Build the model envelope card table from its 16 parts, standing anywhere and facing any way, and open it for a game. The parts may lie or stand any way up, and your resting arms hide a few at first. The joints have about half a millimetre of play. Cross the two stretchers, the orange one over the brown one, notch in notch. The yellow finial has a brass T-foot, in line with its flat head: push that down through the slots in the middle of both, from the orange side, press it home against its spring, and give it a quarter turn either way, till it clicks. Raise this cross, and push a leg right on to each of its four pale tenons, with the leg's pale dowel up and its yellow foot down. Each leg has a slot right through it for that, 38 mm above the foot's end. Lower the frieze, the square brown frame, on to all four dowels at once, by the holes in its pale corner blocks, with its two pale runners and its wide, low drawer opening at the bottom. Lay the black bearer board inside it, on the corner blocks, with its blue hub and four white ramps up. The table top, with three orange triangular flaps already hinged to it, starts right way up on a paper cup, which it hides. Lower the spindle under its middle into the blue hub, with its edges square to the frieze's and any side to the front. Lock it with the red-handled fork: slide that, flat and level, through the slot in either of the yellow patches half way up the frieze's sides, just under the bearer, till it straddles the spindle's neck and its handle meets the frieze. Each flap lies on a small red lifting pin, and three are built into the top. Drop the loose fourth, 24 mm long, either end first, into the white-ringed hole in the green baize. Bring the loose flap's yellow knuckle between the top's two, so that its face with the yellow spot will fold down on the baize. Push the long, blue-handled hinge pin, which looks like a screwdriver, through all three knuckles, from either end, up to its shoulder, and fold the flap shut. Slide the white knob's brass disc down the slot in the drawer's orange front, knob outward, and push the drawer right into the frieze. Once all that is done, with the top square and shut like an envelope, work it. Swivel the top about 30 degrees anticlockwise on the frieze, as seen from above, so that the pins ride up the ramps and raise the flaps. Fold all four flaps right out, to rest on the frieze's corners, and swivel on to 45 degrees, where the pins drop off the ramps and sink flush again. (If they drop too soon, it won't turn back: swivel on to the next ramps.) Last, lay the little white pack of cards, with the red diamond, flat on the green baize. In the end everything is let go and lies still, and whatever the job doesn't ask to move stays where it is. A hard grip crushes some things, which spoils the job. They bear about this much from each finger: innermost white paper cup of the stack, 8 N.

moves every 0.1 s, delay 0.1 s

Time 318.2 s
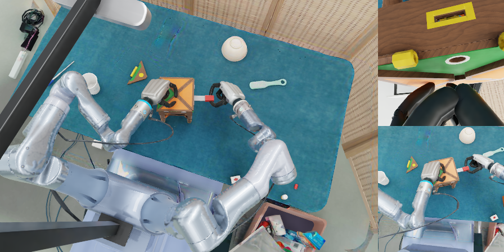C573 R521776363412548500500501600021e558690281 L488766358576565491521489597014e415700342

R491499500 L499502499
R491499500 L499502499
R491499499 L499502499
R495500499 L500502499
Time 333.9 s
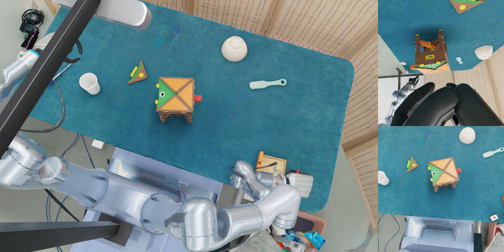C573 R603788295528567569596487474009e563707256 L405738388576565490521489597014e358647317

R493489522497494494495
R490487525495492492495
R486485533495490492495
R485486531495490492495
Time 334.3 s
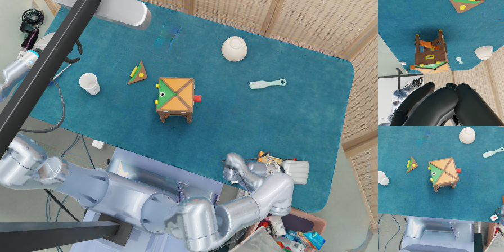C573 R599784305527568568596477485009e560708265 L405738388576565490521489597014e358647317

R484485531495490491495
R484487529496490492495
R483487529496490491495
R482487528495490491495
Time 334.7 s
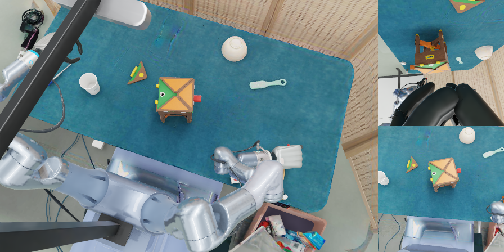C573 R593778316526570567594465500009e555709273 L405738388576565490521489597014e358647317

R482488527495490492495
R481487526495490491495
R480487527495489491495
R481489525496490492495
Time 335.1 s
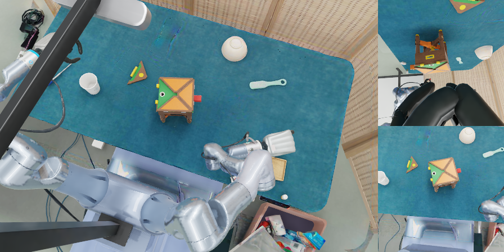C573 R585774327524572565588455517009e549710280 L405738388576565490521489597014e358647317

R481488524495491491495
R478488525494490490495
R479489523496490492495
R479490522496490492495
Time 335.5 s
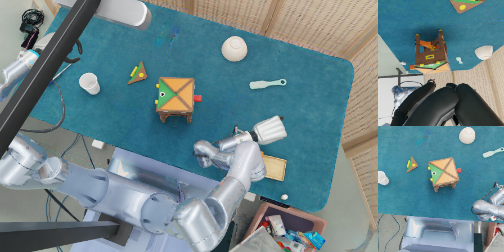C573 R577769336524574563579447531009e544710287 L405738388576565490521489597014e358647317

R477489523495489491495
R479490521496490492495
R479490520496490492495
R476489521495489490495
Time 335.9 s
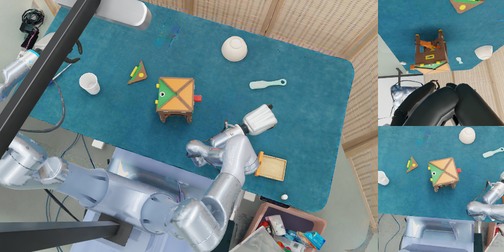C573 R569766344525575561567442545009e538709291 L405738388576565490521489597014e358647317

R478491519496491492495
R477491518495491492495
R474490520494489491495
R477492517496490493495
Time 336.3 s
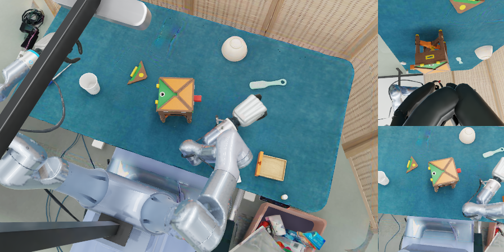C573 R560761352526577558553438558009e533708295 L405738388576565490521489597014e358647317

R476493516496490492495
R473492518494489490495
R476493516496490493495
R476493515496490493495
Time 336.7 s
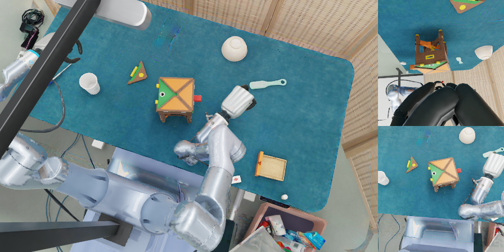C573 R551758358526578557537437568009e528706298 L405738388576565490521489597014e358647317

R472493515494488490495
R475494514495490493495
R475495512495490493495
R471493514494489490495
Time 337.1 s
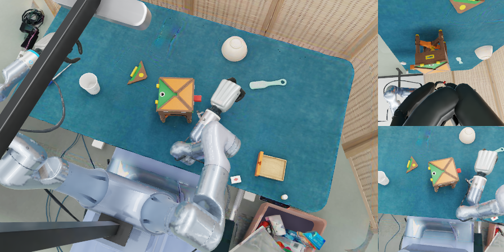C573 R541756363528579554520440577009e524703301 L405738388576565490521489597014e358647317

R476494512496491492495
R475494511496490493495e495494504
R471495511494488491495e494492504
R476495509496491494495
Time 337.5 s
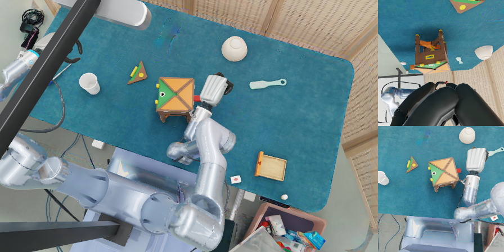C573 R530754368530580553501445583009e521700303 L405738388576565490521489597014e358647317

R476495508495491492495
R471494509494488490495
R476495508496490493495
R476496506496491492495
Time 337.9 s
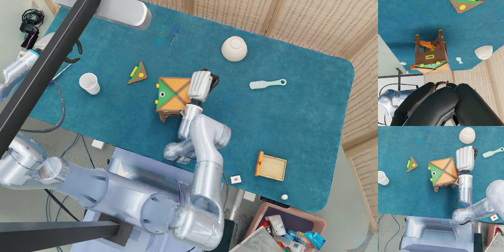C573 R520752371531580551484451586009e517696305 L405738388576565490521489597014e358647317

R470496506494489490495
R476497505495491493495
R476496504496491493495
R470497503494488490495
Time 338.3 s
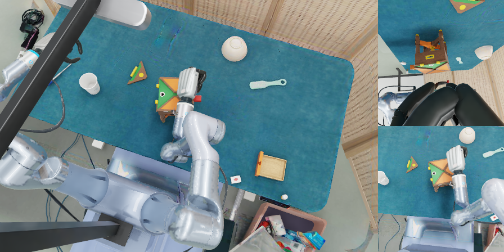C573 R510751373535580550468460586009e513692307 L405738388576565490521489597014e358647317

R476498503495491493495
R476498501496491492495e495490502
R470499499494489490495e493488502
R474499499495491494495
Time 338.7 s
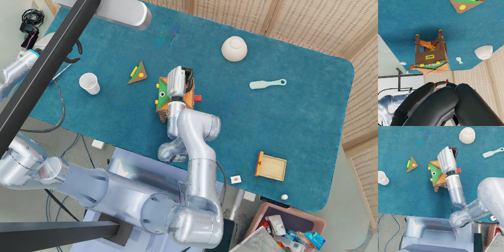C573 R498751373538579549451473583009e509687308 L405738388576565490521489597014e358647317

R476500497496491494495
R471502494495489491495
R475502495495491493495
R477503492495491493495
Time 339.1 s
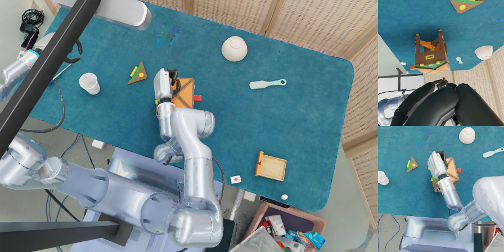C573 R488752372539578548438483577009e505683308 L405738388576565490521489597014e358647317

R476505489495490491495
R476505488496491492495
R483506489497493495495
R486509488497495496495
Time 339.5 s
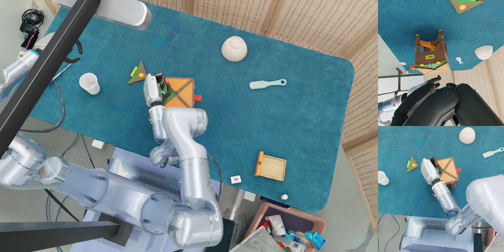C573 R480753368541577549429493570009e501681308 L405738388576565490521489597014e358647317

R489509489497495496495
R491508491497496497495
R494505494498498498495
R497506496
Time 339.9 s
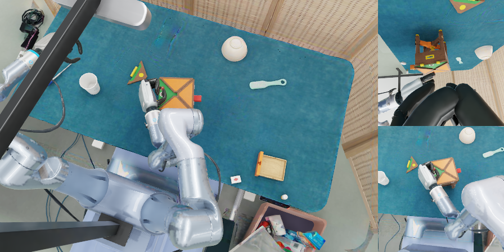C573 R476756364542577548425499567009e499681308 L405738388576565490521489597014e358647317

R499507498
R500507500
R501507501
R501508501
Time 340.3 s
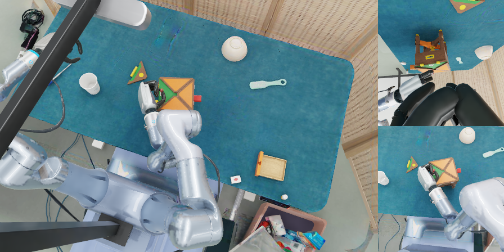C573 R475759364542577548425499567009e498683308 L405738388576565490521489597014e358647317

R501507500
R501504500
hold
hold
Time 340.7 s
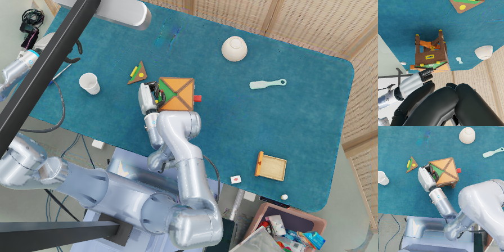C573 R475760364542577548425499567009e498685308 L405738388576565490521489597014e358647317

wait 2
R501502499
R500503499
R500503499500501499495
R500502499
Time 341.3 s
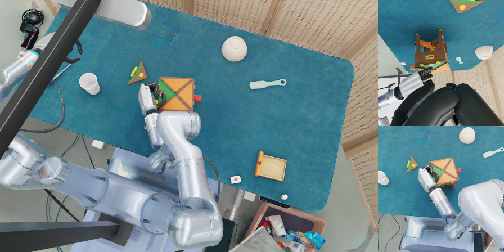C573 R476761364543577548426500567009e497686308 L405738388576565490521489597014e358647317

hold
hold
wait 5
R499501500
R498501501
